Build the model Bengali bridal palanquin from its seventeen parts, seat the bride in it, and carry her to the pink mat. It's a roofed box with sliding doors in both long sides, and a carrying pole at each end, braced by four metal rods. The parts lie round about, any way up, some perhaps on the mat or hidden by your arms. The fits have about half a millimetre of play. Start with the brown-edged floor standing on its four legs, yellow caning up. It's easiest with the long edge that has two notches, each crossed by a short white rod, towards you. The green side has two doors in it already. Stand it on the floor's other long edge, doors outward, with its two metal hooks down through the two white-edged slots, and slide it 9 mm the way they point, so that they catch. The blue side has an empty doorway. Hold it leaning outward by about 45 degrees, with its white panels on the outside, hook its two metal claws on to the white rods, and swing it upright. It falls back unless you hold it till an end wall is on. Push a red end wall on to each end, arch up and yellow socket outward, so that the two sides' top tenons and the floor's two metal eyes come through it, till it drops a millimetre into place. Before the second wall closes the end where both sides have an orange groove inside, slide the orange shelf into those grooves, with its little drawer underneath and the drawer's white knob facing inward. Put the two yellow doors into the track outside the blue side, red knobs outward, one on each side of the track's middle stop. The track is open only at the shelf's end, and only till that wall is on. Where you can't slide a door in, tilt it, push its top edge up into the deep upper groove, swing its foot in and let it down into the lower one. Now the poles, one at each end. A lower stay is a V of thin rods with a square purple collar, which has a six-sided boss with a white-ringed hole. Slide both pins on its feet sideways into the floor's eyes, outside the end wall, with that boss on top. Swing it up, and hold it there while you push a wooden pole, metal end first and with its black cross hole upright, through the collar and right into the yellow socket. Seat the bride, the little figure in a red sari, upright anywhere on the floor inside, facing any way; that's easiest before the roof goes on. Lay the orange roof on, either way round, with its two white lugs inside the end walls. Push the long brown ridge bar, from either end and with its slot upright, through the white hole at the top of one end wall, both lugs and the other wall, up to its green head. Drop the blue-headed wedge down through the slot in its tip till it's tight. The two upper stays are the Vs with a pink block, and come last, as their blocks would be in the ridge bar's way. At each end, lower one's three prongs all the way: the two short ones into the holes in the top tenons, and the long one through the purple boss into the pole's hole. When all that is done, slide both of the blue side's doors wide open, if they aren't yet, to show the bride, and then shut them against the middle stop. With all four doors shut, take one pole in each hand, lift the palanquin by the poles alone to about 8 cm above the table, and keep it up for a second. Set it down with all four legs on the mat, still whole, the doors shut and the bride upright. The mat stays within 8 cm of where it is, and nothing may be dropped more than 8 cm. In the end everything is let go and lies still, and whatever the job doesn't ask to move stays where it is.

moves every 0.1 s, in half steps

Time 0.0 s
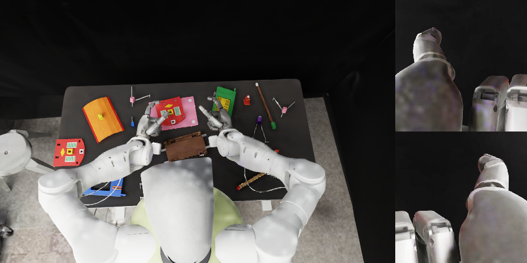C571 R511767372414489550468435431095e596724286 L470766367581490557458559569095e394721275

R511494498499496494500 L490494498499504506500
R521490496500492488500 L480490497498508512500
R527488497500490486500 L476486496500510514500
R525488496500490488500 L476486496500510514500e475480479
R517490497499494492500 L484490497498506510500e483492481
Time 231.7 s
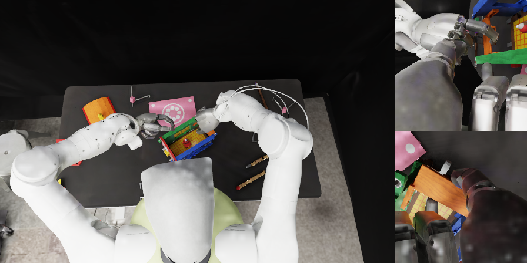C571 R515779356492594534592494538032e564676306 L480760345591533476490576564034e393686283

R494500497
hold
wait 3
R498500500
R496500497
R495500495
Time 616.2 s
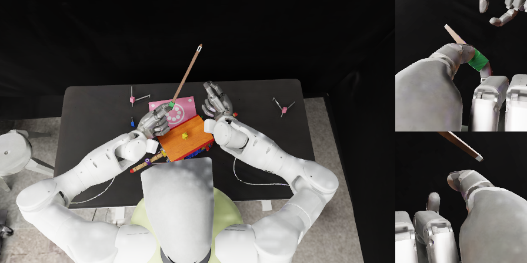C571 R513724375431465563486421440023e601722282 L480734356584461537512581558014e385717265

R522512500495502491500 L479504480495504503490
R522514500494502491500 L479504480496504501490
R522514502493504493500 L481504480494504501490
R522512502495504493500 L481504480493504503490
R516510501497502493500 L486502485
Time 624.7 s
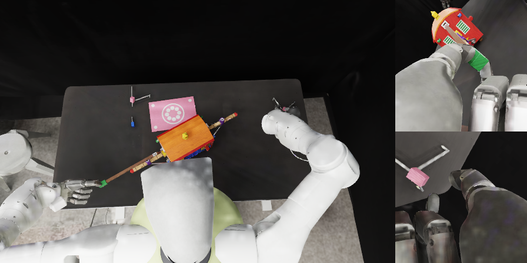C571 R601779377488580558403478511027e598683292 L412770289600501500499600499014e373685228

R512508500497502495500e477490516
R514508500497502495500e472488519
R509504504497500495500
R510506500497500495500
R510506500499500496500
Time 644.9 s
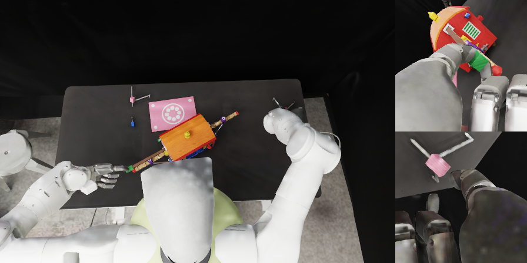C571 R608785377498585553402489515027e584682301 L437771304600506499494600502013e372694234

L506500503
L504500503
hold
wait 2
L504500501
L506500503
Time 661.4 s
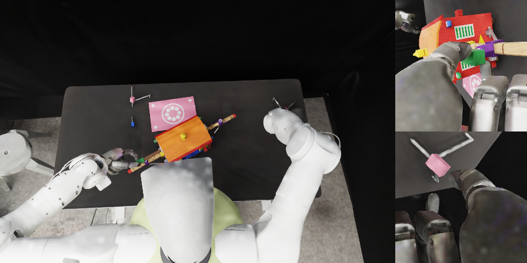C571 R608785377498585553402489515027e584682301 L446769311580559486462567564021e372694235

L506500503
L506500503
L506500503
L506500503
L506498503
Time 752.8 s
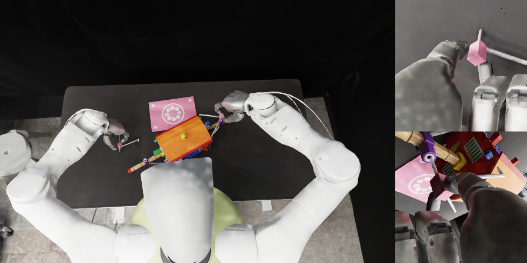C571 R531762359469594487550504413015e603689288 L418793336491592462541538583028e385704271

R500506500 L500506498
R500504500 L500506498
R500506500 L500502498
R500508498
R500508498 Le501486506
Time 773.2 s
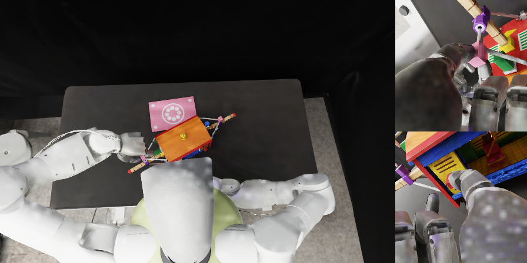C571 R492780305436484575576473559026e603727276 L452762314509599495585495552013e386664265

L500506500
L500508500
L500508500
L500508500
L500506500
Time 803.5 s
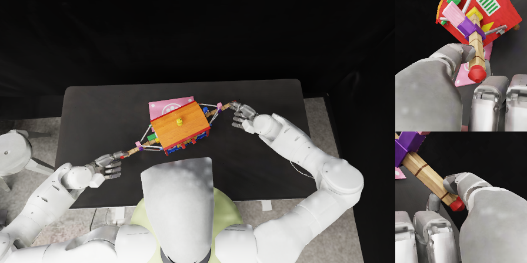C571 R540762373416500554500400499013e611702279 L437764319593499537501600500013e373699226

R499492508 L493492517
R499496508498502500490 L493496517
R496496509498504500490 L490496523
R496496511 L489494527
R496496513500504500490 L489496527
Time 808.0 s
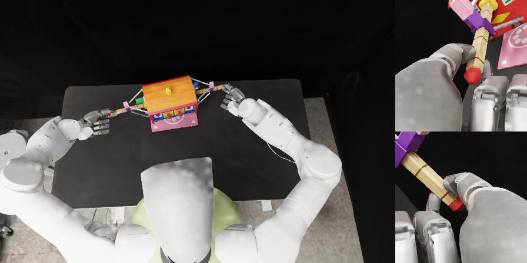C571 R533760393430499571500400499013e599705291 L420761363591500540501600499013e386684274

R499500504 L496500509
R499502504 L497500508
L497500508
R500500502498502498490 L497500508
L497500506
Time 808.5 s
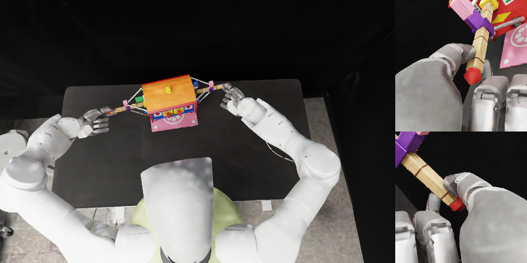C571 R532760394430500572499400500013e598705292 L419761365591500540501600499013e387685276

Le509490508
Le507490507
hold
hold
hold
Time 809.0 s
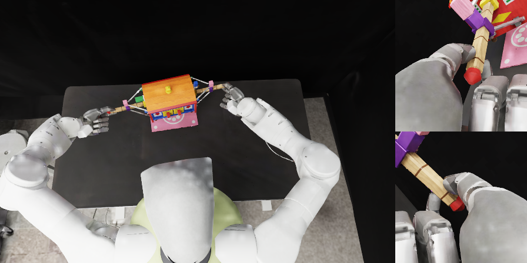C571 R532760394430500572499400500013e598705292 L419761365591500540501600499013e388684277

hold
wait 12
R500512500 L500512500
R500524500 L500524498
R500526498 L500524498
R500524498 L502524498
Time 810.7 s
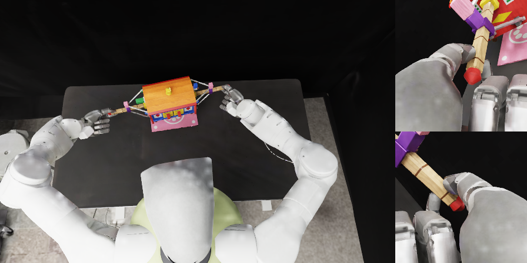C571 R532764394430501572499400500013e597707292 L419765365591500541500600499013e389686278

R502526498 L502528498
R500524498 L500526498
R500522500 L500522498
R500522500 L502522498
R500522498 L502522498
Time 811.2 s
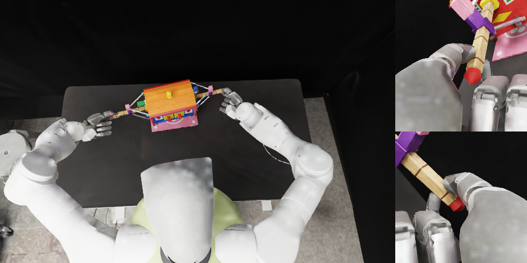C571 R533770393430501572499400500013e595710293 L419771364591500541500600499013e391690281

R500516498 L500516498
R500514500 L500514498e510504512
R500514500 L502516500e512504512
R502514500 L502516500
R500512500 L500514498
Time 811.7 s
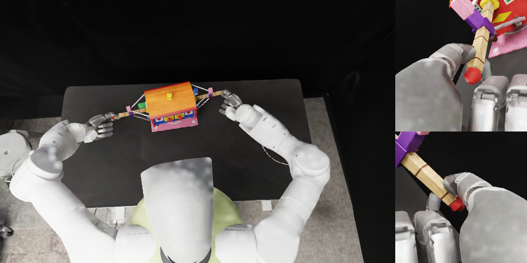C571 R533774393430501572499400500013e594712293 L420775364591500541500600499013e393692283

R500512498 L500512498
R500510500 L502510498
R500508500 L502510498
R500508500 L500510500
R500508500 L500508500
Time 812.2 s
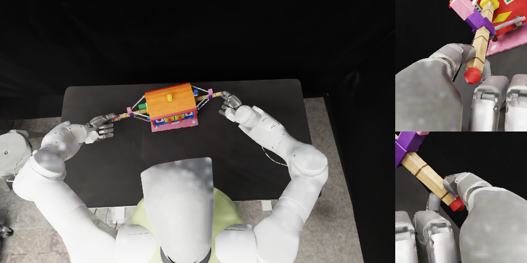C571 R533776393430501572499400500013e593713293 L420778364591500541500600499013e393694284

R500506500 L500508498
R500506498 L500508498
R500508500 L502508498
R500506500 L502506498
R500504500 L500506500
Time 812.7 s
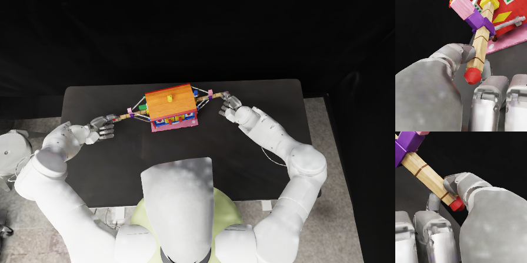C571 R533778393430501572499400500013e592714294 L420779364591500541500600499013e394696284

R500506500 L500508500
R500508500 L500508498
R500504500 L500504498
R500504500 L500504500
R500506500 L500508500
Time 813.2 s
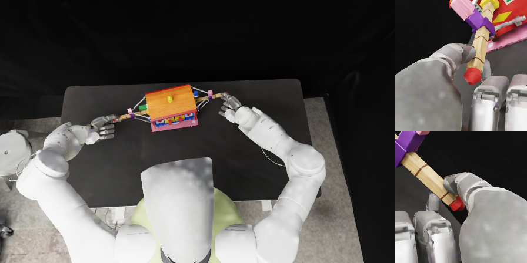C571 R533779393430501572499400500013e592714294 L420781364591500541501600499013e394697284

R500508498 L500508498
R500504498 L501506496
L503504496
L502504498
L500504498
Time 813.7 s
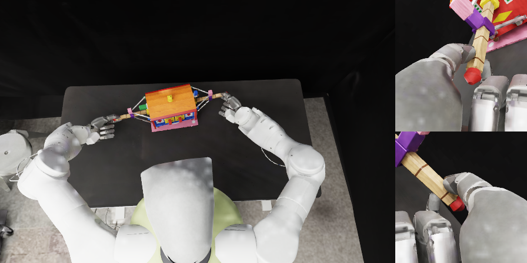C571 R533780393430500572499400499013e592715294 L420781365591499541501600500013e395698285

L501504496
L501504496
L500504498
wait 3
R500502500500500502523 L500502498500498500523
R500502500500500502523 L500500498500498500523
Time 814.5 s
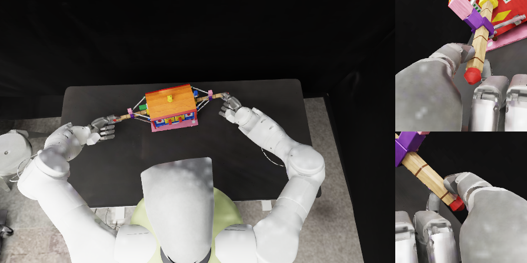C571 R533780393430500572499400500021e592715294 L420782364591500541501600499021e394698285

R500500500500500500517 L500500500500500500516
L499498504
hold
hold
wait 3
R508500491 L492498490
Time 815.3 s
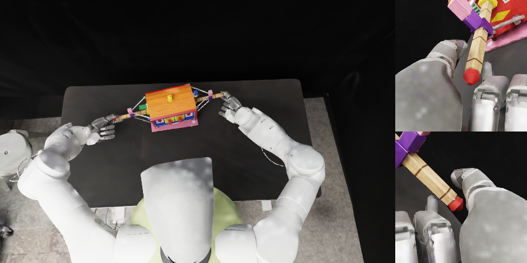C571 R533780393430500572500400500031e592714293 L419781364591500541501600499030e394698284

R515500482 L485500481
R522500481 L481500478
R517500485 L485500481
R517498483 L485498481
R518496481 L485496479
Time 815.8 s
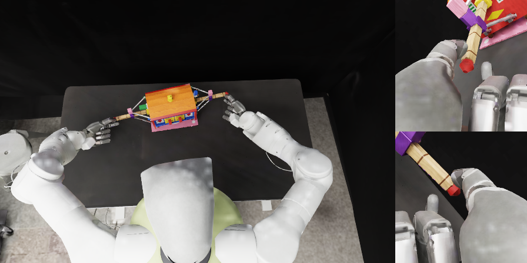C571 R538780388430500572500400500031e598713290 L415781359591500541501600499030e391695281

R522494481 L483496479
R517496485 L485496483
R527476472 L477478470
R538456458 L470458452
R546446457 L464444449
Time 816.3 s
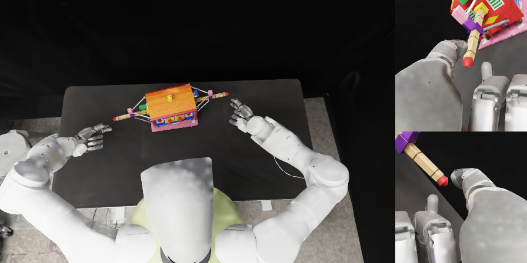C571 R545773380430500572500400500031e606708283 L409775349591500541501600499030e385690274

R542442457 L466440451
R525466476 L480466474
R509494495 L495490495
hold
hold
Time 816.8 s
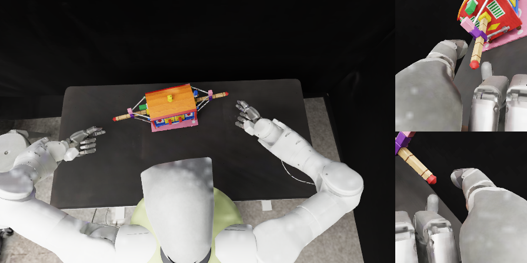C571 R549767376431500572500400500031e611704277 L406769345591499541501600500030e381684266

hold
hold
hold
hold
hold
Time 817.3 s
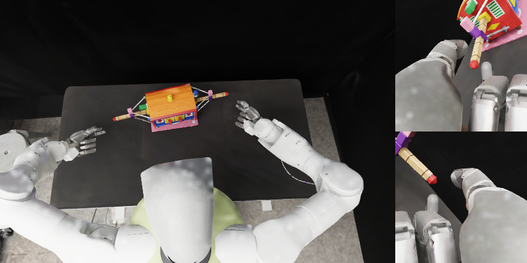C571 R549767376430500572500400500031e611704277 L406769345591499541501600499030e381684266

hold
hold
hold
hold
hold
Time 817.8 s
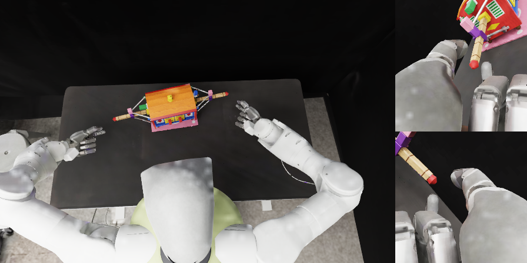C571 R549767376430500572500400500031e611704277 L406769345591500541501600499030e381684266

done
